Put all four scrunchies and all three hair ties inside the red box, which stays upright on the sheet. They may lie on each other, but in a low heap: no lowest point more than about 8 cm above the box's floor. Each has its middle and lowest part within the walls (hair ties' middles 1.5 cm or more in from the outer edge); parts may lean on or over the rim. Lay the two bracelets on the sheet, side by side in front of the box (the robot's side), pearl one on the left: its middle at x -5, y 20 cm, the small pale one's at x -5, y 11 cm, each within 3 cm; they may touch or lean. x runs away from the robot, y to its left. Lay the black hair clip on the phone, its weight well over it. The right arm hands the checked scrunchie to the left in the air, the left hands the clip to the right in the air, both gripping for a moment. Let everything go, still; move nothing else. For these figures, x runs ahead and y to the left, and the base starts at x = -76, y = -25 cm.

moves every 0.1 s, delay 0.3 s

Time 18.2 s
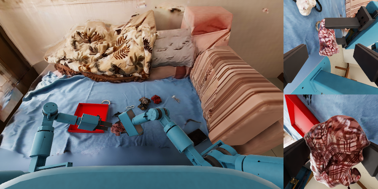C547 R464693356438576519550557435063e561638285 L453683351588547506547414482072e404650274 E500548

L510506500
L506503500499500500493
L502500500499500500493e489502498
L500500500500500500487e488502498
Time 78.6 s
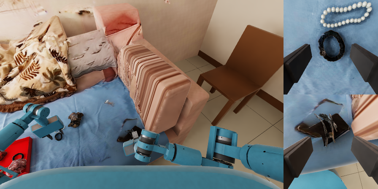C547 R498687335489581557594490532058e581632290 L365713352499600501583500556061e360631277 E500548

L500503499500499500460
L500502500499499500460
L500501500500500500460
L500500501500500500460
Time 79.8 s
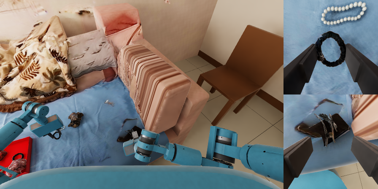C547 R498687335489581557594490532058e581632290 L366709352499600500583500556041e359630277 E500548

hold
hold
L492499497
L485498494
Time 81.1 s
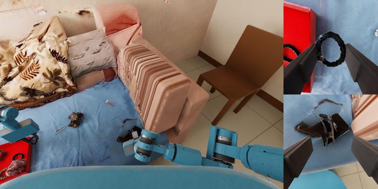C547 R498687335489581557594490532058e581632290 L335703339500600501583500556041e342623264 E500548

L491525496
L499522498
L500516499
L501508500500500499521
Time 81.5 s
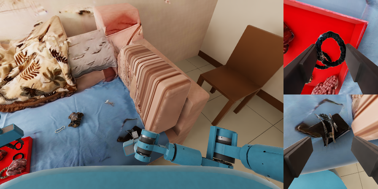C547 R498687335489581557594490532058e581632290 L318706332499600501582500557041e338620259 E500548

L501501500500500499521
L500500500500500500517
hold
hold
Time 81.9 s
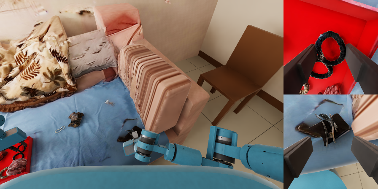C547 R498687335489581557594490532058e581632290 L318712331500600501582500557051e340622260 E500548

hold
L500491500
L501482501
L514476513502506501511
L527473522503511501511
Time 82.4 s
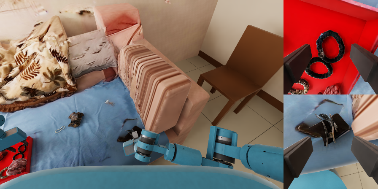C547 R498687335489581557594490532058e581632290 L319712332500600501582500557061e340622260 E500548

L538482531504514501500
L546491538504517502500
L550493539504518502500
L550492540505517502500
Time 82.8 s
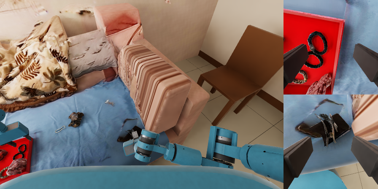C547 R498687335489581557594490532058e581632290 L327702338499600503588499547072e339621262 E500548

L550492539504517503500
L550492539504518503500
L551492540504517503500e528504530
L550492540504517503500e530503531
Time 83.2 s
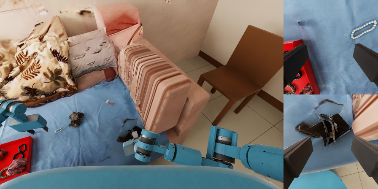C547 R498687335489581557594490532058e581632290 L347699355497599510597501523072e346623272 E500548

L553492540504517503500
L551492539504517504500
L547493536504516504500
L542493533503514504500
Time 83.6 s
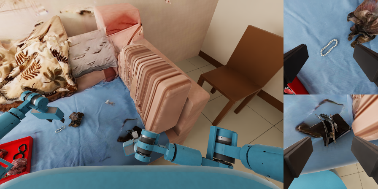C547 R498687335489581557594490532058e581632290 L369696372495598517600506496072e357623285 E500548

L531494524502510503500
L520496515501506502500
L509498507501503501500
L501499502
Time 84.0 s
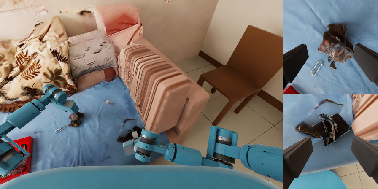C547 R498687335489581558594490532058e581632290 L387693387494597523596512474072e368621297 E500548

hold
hold
hold
L498508500499501499500
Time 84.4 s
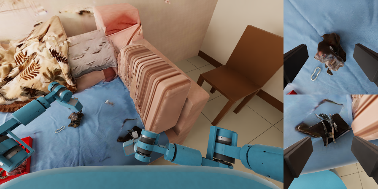C547 R498687335489581557594490532058e581632290 L391692390493597525595514471072e371620300 E500548

L497517501
L497521502
L498523503
L498523504
L499523505
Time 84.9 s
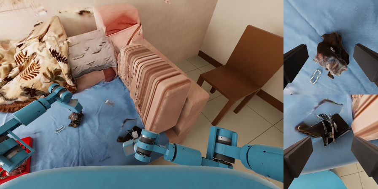C547 R498687335489581557594490532059e581632290 L390697391494597524594514470072e372620300 E500548

L499521505
L499518504
L500513502
L500509502
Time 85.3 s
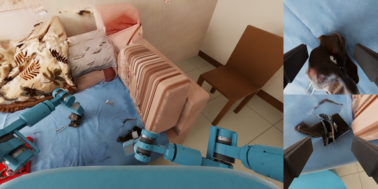C547 R498687335489581557594490532059e581632290 L389707392494597524594513470072e376621302 E500548

L500506502
L500504501
L500503501500501500460
L500502500500501500460
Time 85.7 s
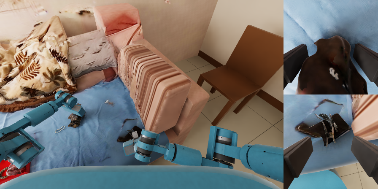C547 R498687335489581557594490532059e581632290 L389712394494597524594513470072e379620304 E500548

L500501500500500500460
L500500500500500500460
L500500500500500500460
hold
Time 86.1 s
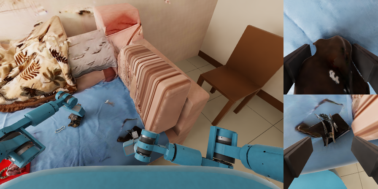C547 R498687335489581557594490532059e581632290 L388713394494597524594513469062e380620304 E500548

L500494500
L500489499
L501482500
L499476501
L499480501
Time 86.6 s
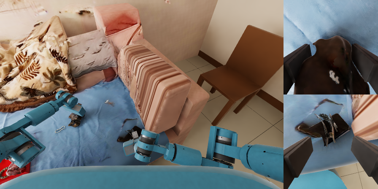C547 R498687335489581557594490532059e581632290 L389712395494597524594513469062e380620304 E500548

L500485501
L500493500
hold
hold
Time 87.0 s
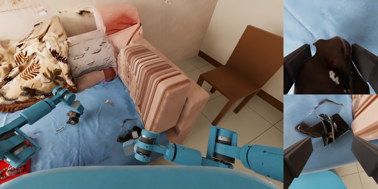C547 R498687335489581557594490532059e581632290 L389703394494597524594514468061e376619303 E500548

hold
L497492497500498500490
L494485495500497500490
L482478486500495500490
L471473476500492500490
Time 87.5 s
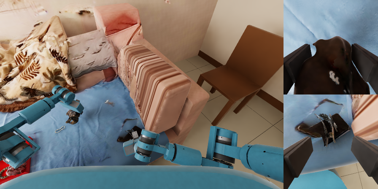C547 R498687335489581557594490532059e581632290 L389701394494597524594514469061e375619303 E500548

L461483468500492500490
L454492462500492500490
L450498460499492501490
L450500459499492501490
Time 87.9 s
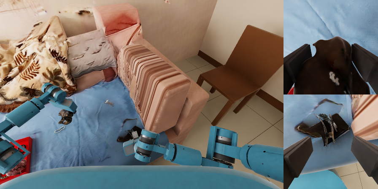C547 R498687335489581557594490532059e581632290 L380692386492597524597513478061e365620296 E500548

L452500459500491500490
L451501459500491500490
L452501459500492501490e477501458
L452501459500492501490e479500458
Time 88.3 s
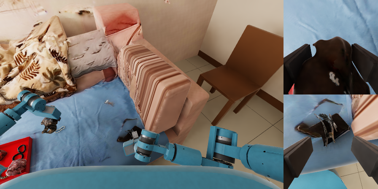C547 R498687335489581557594490532059e581632290 L360691369489597522599513490061e350622280 E500548

L452501458500491500490
L452501459500491500490
L451500459499492501490
L451500458499492501490
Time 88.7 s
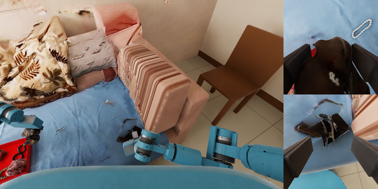C547 R498687335489581557594490532059e581632290 L339691351486597521599513503061e340621261 E500548

L459511465500492501490
L468522471500494501490e503506475
L483529484
L496533495
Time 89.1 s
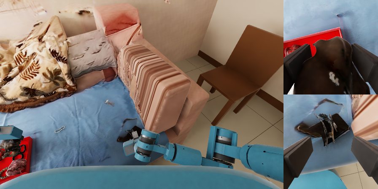C547 R498687335489581557594490532059e581632290 L319691334483597519598514517061e333618246 E500548

L501526498
L501519499
L500509500500500500514
L500501500500500500511
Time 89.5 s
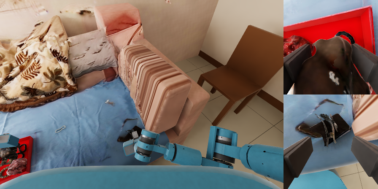C547 R498687335489581558594490532059e581632290 L313703329482597518597514520061e335622241 E500548

L500499500500500500508
hold
hold
hold
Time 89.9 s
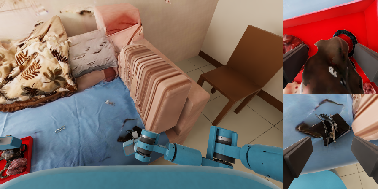C547 R498687335489581558594490532059e581632290 L313707329482597518597514520072e336623241 E500548

hold
L502491498
L504482497
L512471500499504500470
L521462504497508500470
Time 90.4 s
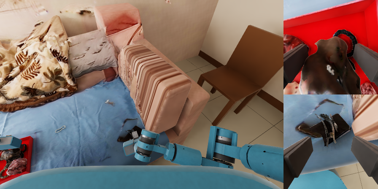C547 R498687335489581558594490532059e581632290 L314706329482597518597514520072e336623241 E500548

L534482522494518500483
L546504538492528499500
L550512540491530498500
L548512542492529498500
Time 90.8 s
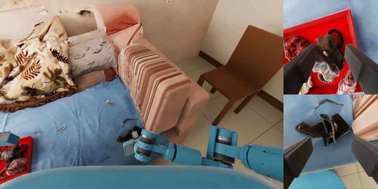C547 R498687335489581557594490532059e581632290 L321695330484597516598515509043e333619243 E500548

L550513542493529497500
L550512544494528497500
L546511538495526497500
L542509535496523496500
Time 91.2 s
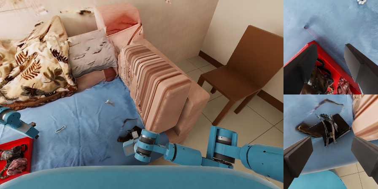C547 R498687335489581557594490532059e581632290 L341700347492599508592510463042e337617266 E500548

L529506525497516497500
L519503516498510498500
L509502508499505499500
L502500503
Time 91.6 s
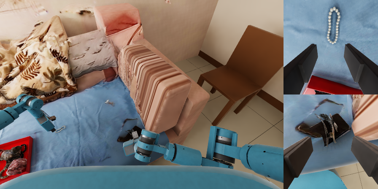C547 R498687335489581558594490532059e581632290 L359705362499600502573502431042e349616286 E500548

hold
hold
L500508499
L500516499
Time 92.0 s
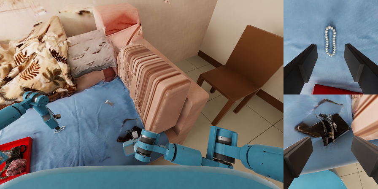C547 R498687335489581557594490532059e581632290 L363706365500600501568500427042e353615291 E500548

L500519499
L500519499
L500514499
L500510499
L500506500
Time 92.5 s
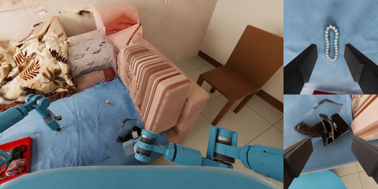C547 R498687335489581557594490532059e581632290 L362712365501600501568500427042e355617292 E500548

L500504500
L500503500500500501460
L500502500500500501460
L500501500500500500471
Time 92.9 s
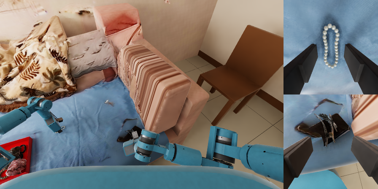C547 R498687335489581557594490532059e581632290 L362716365501600501568500427042e357618293 E500548

L500500500500500500480
L500495500500500500480
L500489500500500500480
L500482500
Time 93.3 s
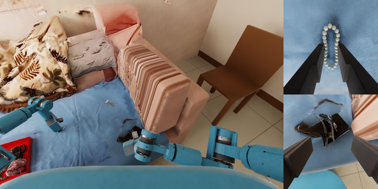C547 R498687335489581557594490532059e581632290 L362716365500600501568501427021e357618293 E500548

L499476500
L499480500
L500486500
L500493501
